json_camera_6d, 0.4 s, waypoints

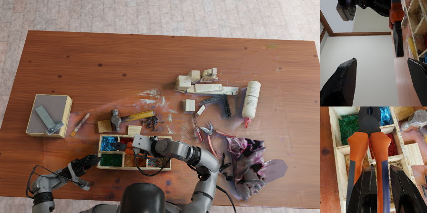R -85 164 964, -66 11 74, 24 -91 35, 17. L -242 196 920, 87 -47 17, 0 35 94, 60. Camera 1092, 1 -35 -94
{"right": {"position": [-0.085, 0.164, 0.964], "rotation": [-0.713, -0.406, -0.572, 0.237, -0.907, 0.349], "gripper": 0.017}, "left": {"position": [-0.242, 0.196, 0.920], "rotation": [0.497, 0.813, -0.302, 0.002, 0.347, 0.938], "gripper": 0.060}}

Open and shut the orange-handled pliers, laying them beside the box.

{"right": {"position": [-0.087, 0.253, 0.947], "rotation": [-0.754, -0.335, -0.565, 0.149, -0.925, 0.350], "gripper": 0.000}, "left": {"position": [-0.286, 0.200, 0.918], "rotation": [0.481, 0.816, -0.320, -0.008, 0.369, 0.929], "gripper": 0.060}}
